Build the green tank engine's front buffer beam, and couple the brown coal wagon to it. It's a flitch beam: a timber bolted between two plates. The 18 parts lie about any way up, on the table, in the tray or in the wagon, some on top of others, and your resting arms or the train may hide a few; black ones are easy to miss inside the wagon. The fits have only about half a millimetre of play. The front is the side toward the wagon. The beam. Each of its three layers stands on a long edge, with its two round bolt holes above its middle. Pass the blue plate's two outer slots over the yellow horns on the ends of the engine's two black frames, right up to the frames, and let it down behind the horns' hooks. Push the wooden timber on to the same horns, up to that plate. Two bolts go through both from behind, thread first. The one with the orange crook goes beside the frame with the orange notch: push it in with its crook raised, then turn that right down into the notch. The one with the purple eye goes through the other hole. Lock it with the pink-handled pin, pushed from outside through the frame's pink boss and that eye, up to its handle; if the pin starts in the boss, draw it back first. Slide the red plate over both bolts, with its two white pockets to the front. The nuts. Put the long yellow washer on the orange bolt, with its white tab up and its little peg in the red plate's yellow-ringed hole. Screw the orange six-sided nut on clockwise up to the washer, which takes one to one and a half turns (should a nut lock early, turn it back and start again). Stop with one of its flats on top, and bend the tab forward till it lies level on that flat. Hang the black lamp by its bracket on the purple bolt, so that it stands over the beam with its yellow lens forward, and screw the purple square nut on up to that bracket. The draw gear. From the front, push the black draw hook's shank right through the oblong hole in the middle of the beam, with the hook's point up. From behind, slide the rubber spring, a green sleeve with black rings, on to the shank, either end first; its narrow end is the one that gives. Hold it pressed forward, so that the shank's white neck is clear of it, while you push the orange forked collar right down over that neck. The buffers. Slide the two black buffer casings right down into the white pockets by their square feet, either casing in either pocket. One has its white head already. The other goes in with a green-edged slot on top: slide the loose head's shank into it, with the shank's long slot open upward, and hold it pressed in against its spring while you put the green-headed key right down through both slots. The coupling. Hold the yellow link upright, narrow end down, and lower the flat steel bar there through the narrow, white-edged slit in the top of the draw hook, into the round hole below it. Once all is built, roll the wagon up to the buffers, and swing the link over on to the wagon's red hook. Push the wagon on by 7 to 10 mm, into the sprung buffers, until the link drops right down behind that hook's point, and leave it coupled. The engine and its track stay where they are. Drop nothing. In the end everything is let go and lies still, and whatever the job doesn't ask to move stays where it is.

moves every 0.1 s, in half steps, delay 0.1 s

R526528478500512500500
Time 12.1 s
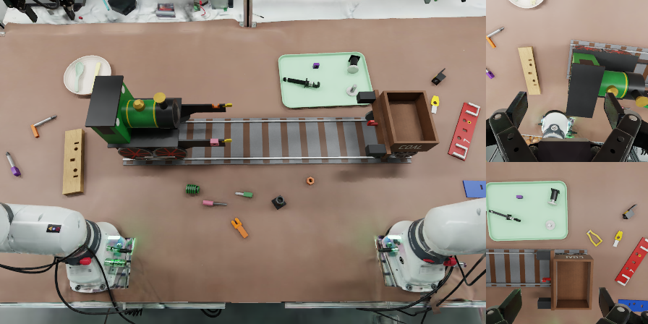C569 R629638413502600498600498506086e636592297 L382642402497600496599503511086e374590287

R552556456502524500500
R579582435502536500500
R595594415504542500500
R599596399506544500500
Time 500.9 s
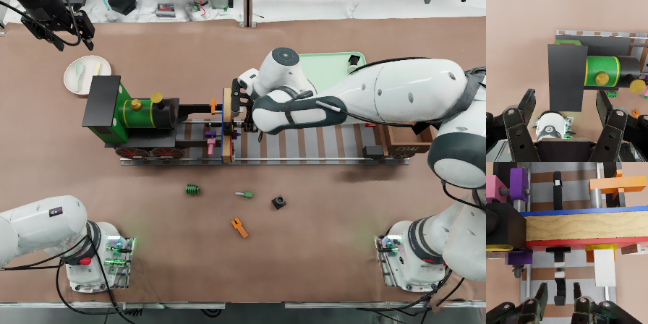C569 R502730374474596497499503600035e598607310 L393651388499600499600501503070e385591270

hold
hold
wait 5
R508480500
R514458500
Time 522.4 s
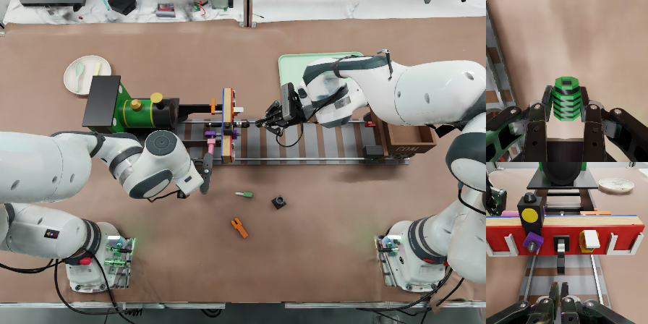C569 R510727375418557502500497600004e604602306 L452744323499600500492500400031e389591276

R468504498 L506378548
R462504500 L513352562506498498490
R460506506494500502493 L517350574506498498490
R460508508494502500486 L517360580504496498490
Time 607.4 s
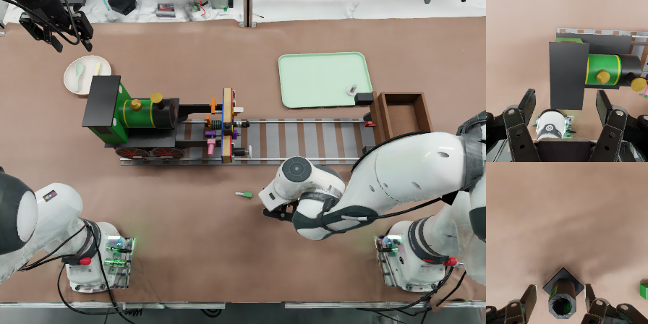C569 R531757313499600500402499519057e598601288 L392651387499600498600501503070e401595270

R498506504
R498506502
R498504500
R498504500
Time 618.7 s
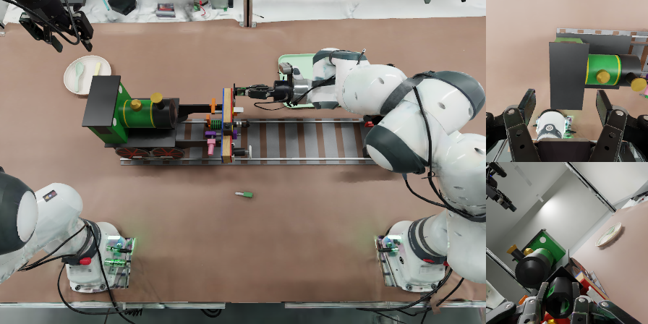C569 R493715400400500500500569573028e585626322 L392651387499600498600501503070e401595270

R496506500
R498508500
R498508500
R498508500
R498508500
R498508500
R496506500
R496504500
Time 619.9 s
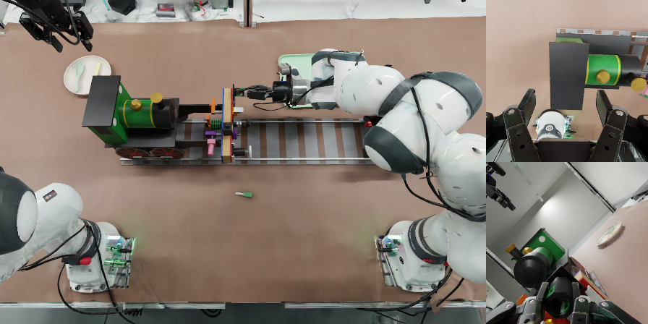C569 R492716400400500500500569573028e585627322 L392651387499600498600501503070e401595270

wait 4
R500506500
R496510500
R494516500
R492518500500500502490
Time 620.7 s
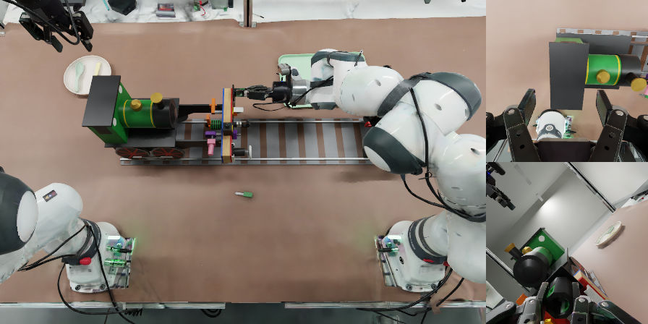C569 R492716400400500500500568573028e584627322 L392651387499600498600501503070e401595270

R494514500
R496508498
R496502498
R496500498
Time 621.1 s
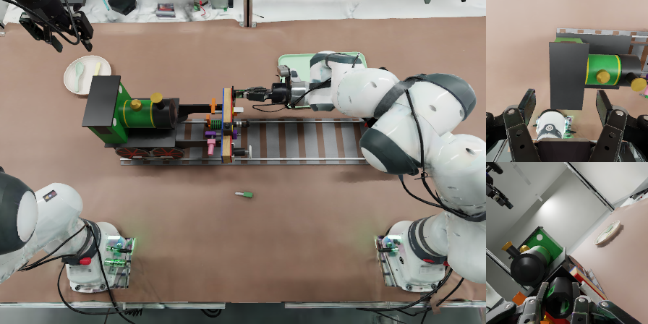C569 R492718400400500500501569573028e583628322 L392651387499600498600501503070e401595270

R496500500
R496500500
R496500500
R496500500
R496506500
R496512500
R496512500
R496518500
R496522500
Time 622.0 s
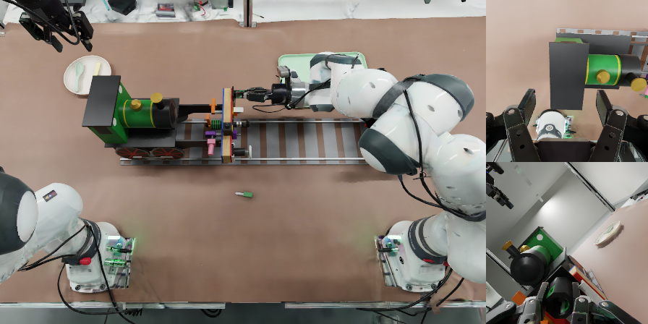C569 R492719400400500500500568573028e583629322 L392651387499600498600501503070e401595270

R496518500
R496518500
R498518500
R498514500
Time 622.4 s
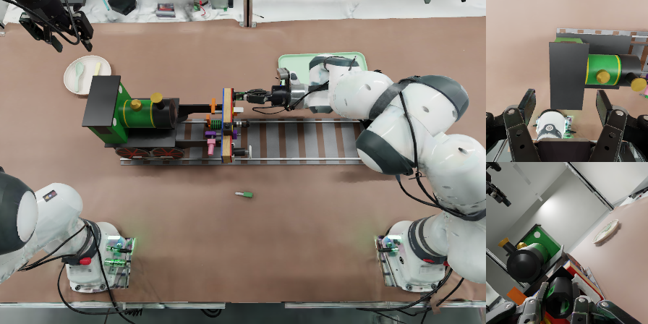C569 R492722400400500500501568573028e582631323 L392651387499600498600501503070e401595270

R498514500
R498516500
R498514500
R498518500
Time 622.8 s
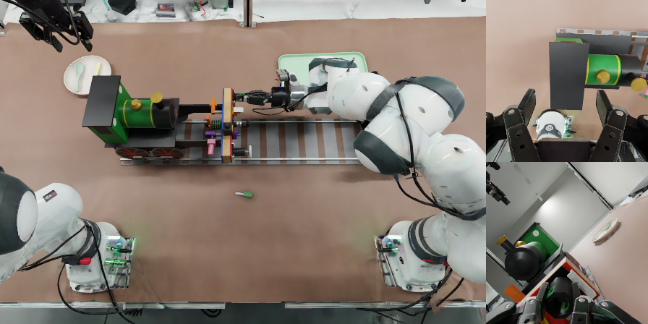C569 R492724400400500500500568573028e581633323 L392651387499600498600501503070e401595270

R498518500500500500490
R498516500
R498518502
R498520502
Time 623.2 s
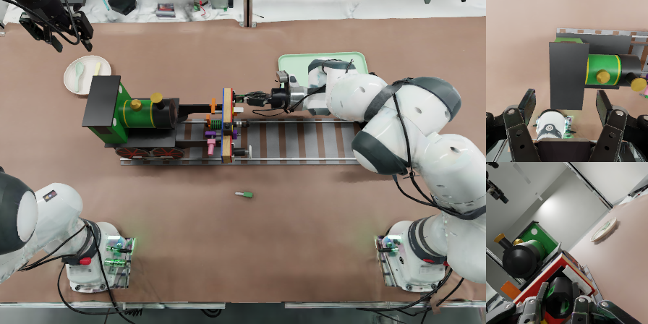C569 R492726400400500500501568573028e581634324 L392651387499600498600501503070e401595270

R498520502
R500524502
R500526502
R500526502
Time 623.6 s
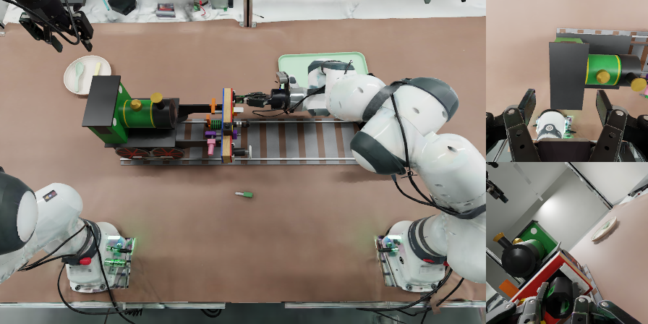C569 R492727400400500500500568573028e580635324 L392651387499600498600501503070e401595270

R500526502
R500526502
R500526502
R500526502
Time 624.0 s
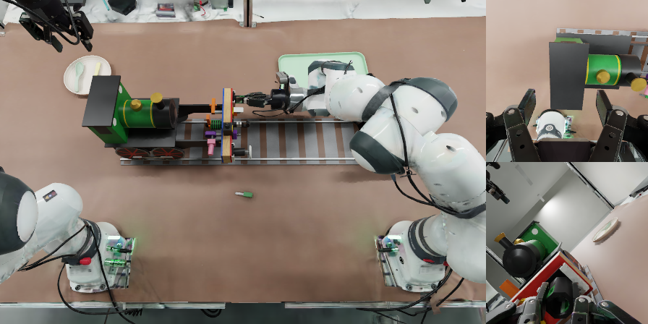C569 R492727400400499500499568573028e580635325 L392651388499600499600501503070e401595270

R500526502
R500526502
R500526502
R500526502
R500526502 L498498500e498500498
R500526502 L498496498e488496492
R500526502 L496492496504500500500e474494486
R500526502 L496490492e456488478
R500526502 L490494492506500500500e438486473
R500526502 L486504492e424484475
R500526502 L486520494e416484483
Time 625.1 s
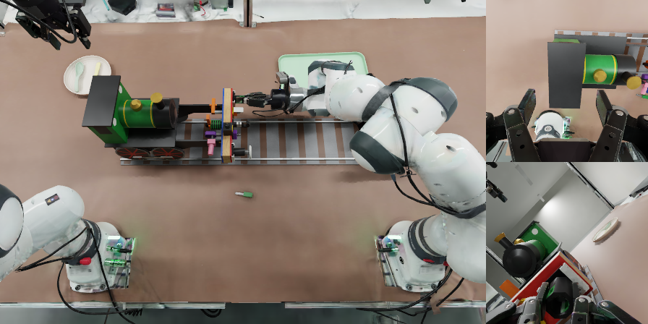C569 R492727400400499500499568573028e580635325 L393648387501600501600499503070e396593268

R500526502 L486534496e414486491
R500526502 L490546500498500502500e416488499
R500526502 L494554502e420490507
R500526502 L496558504496500506500e430492513
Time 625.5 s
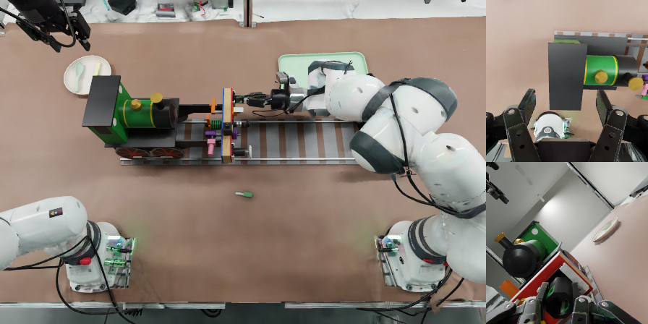C569 R492727400400499500499568573028e580635325 L392651387502600501600498504070e384591267

R500526502 L496558502496502508500e440496515
R500526502 L498554502496502508500e452498516
R500526502 L498544502498502508500e462498512
R500526502 L494532500500502508500e474500504
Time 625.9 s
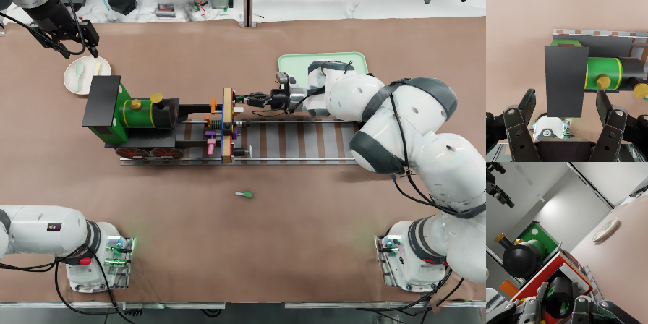C569 R492727400400499500499568573028e580635325 L393658388502600498600499503070e376590270

R500526502 L490518496502502506500e484500496
R500526502 L488508494504500506500
R500526502 L486504494504500506500
R500526502 L486502494504500506500
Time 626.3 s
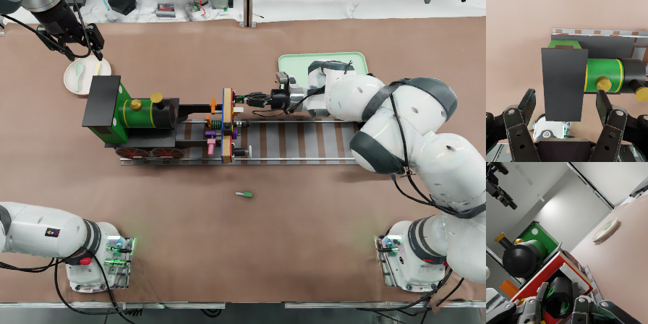C569 R492727400400499500499568573028e580635325 L394662389501600497600499503070e373590273

R500526502 L486502492504500506500
R500526502 L486502492504500506500
R500526502 L486502492504500506500
R500526502 L486502492
R500526502 L488502492
R500526502 L490502492
R500526502 L494500490
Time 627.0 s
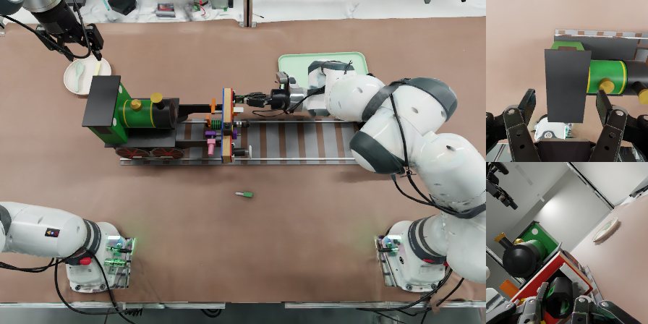C569 R492727400400499500499568573028e580635325 L393662389499600497600501503070e373590273

R500526502 L494498490
R500526502 L494496490
R500526502 L494496490
R500526502 L494496490
R500526502 L496498492
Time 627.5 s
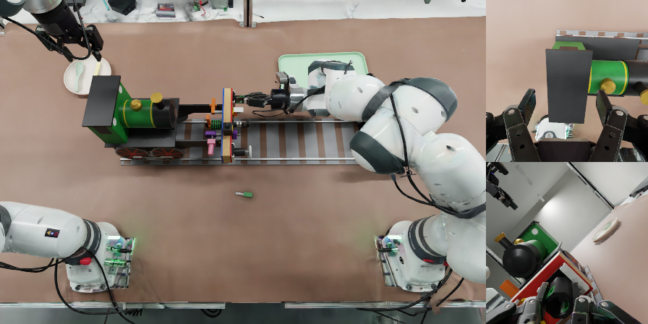C569 R492727400400499500499568573028e580635325 L392662389498600498600502503070e373590272

R500526502 L498500496
R500526502
R500526502
R500526502
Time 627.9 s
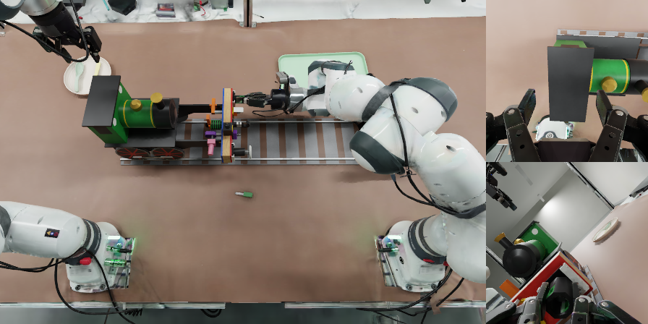C569 R492727400400499500499568573028e580635325 L392662388498600499600502503070e372590270

R500526502
R500526502
R500526502
R500526502
R500526502
R500526502
R500512502
R500500500500500500490
R500500500500500500516
R500500500500500500516
R500500500500500500516
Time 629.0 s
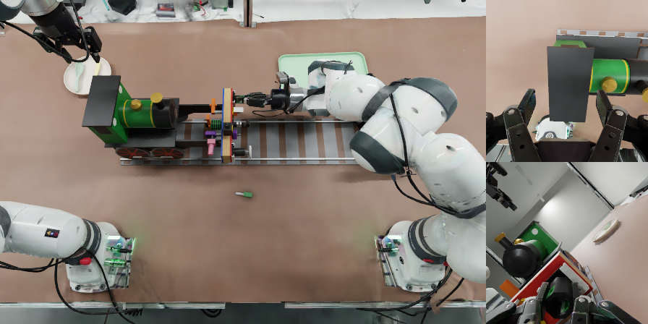C569 R491727400400499500499568573030e580635325 L392662388498600499600502503070e372590270

R500500500500500500512
R504502502
R506502504 L500496502
R508500504 L500496502
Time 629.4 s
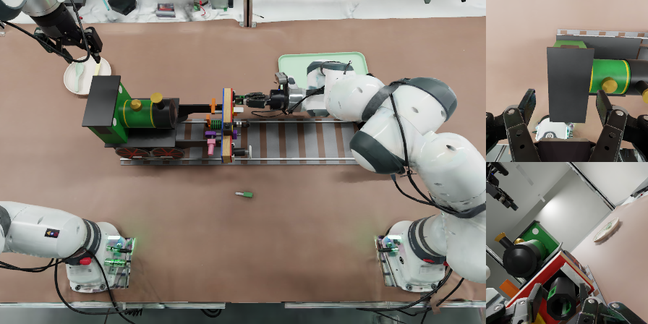C569 R491727400400498500499568573044e581636325 L392662388498600498600502503070e372590270

R506498502 L500496502
R502498498
R500498496
R500498494
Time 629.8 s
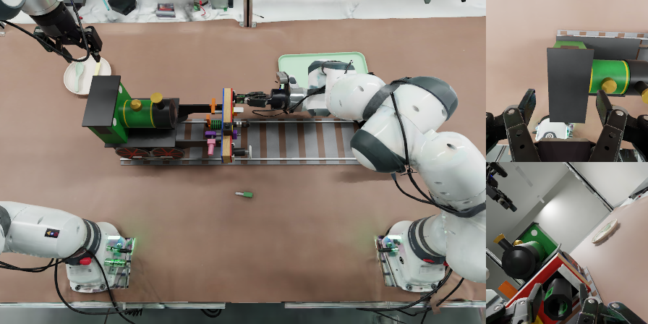C569 R491727401400498501499568573044e581636326 L392662388498600499600502503070e372590270

R524500494 L536486476498520506474
R548500496 L574474455498540514474
R566482507 L607462433498554520475
R580460513 L623456419498562522491
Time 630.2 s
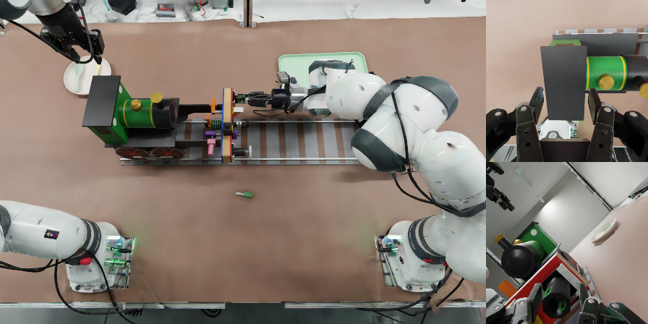C569 R493728401400499501500568573044e582635326 L398661386495600499600505494048e373590270

R566418531496498498500 L623456411498562522500
R552384548490498496500 L613458411496560522500
R549366560470494488500 L609466411494558522500
R553360568454490480500 L607472415494558522500
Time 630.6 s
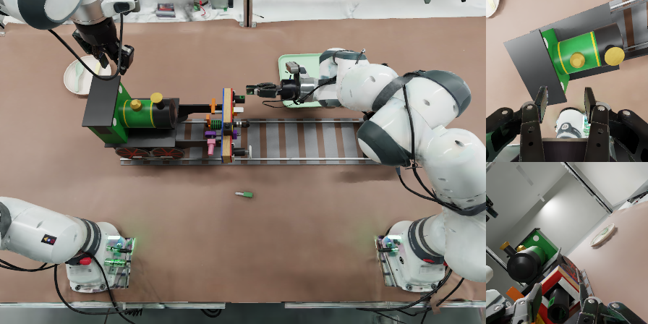C569 R501720408400500499499568573044e586632328 L419655375483599501592516465044e374590269

R569374573436488471500 L609484417492556522500
R585390575426488465500 L613494421488554522500
R603414571420490461500 L617508425486552524500
R615434567420492457500 L619518431484552524500
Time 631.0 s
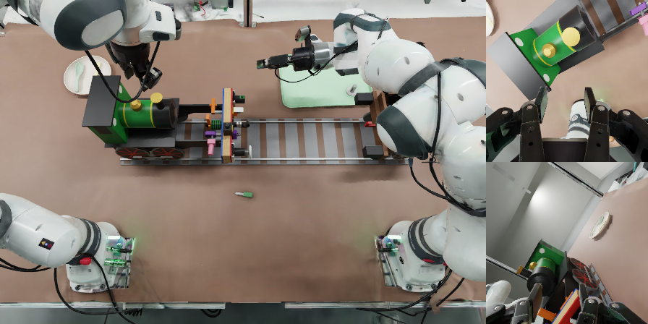C569 R511701420401512492506586551044e593624328 L437652362474596505578524442044e376590269

R623450559420494457500 L619532433482552524500
R630462553422496455500 L619540435482550524500
R634478547424498455500 L615552435480548524500
R636494545426500451500 L613560437480546524500
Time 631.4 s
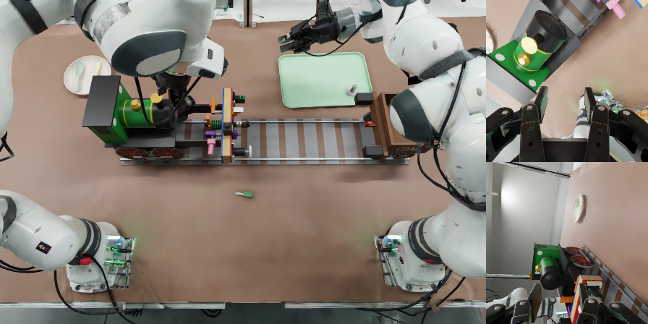C569 R531691430405527483525595517044e601623334 L455657351465593507559528424044e383591277

R638512541428502449500 L609572439478544522500
R640522537430502447500 L605578441478542522500
R640534531432504445500 L599588443478540522500
R642540527435506443500 L595594445480538520500
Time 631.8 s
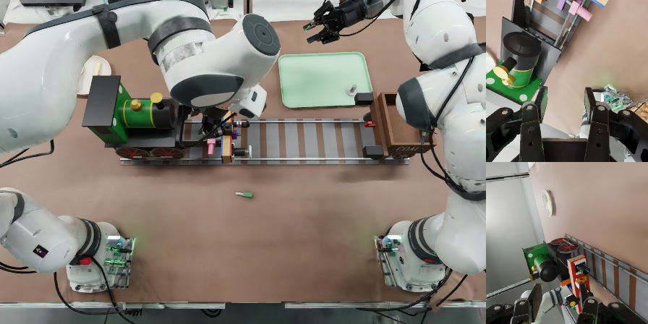C569 R553690438412540474545588484044e609628342 L472668341457590509539527412044e394593288

R642552519437510441500e565578567 L588602447480536520500
R642558515437512439500e571582565 L582608449480534520500
R638566507439514439500 L576612453480532518500
R634570501441516439500 L574614453480530518500
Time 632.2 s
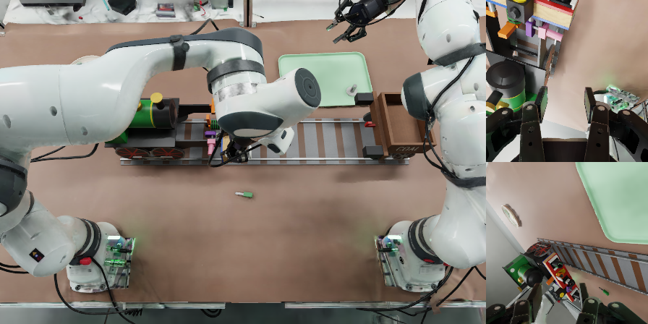C569 R575696442422553467563565457044e618637350 L485685333451586510520523405044e407600298

R628584491445518437500 L568618457480528518500
R624594485447518436500 L564620459480528516500
R612606473453518440500 L560622461480526516500
R602612465459516444500 L558624465480526516500
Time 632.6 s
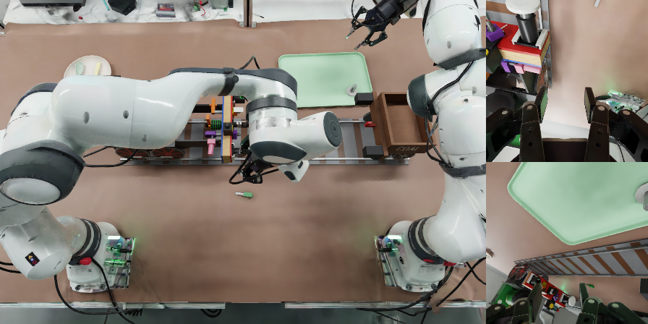C569 R595708443433563460570534437044e627647356 L495705326445583511505517402044e421611305

R588620455466512456500 L554626468480524514500
R576622447474508466500 L552628472480524514500
R558620447482506478500 L550628474480524512500
R546620446488506484500 L550628476480522512500
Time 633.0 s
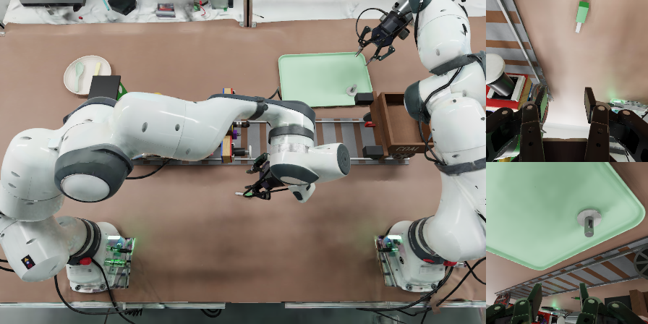C569 R608724439443568454571513431044e629654359 L502723322441580512495511401044e433624308

R528604456492502490500 L542614482482518508500
R516588466496500492500 L534602486486514506500
R508552476496500494500 L524584494488510502500
R502524484498500494500 L518570500490508500500
